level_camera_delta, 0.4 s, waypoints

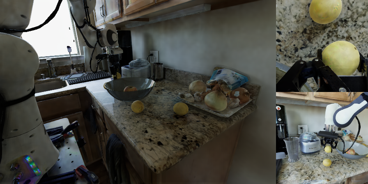R -166 245 948, 3 100 2, 17 -2 98, 57. Camera 333, -2 36 93, 100 5 0

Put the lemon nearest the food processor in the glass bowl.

R505440436498492503460
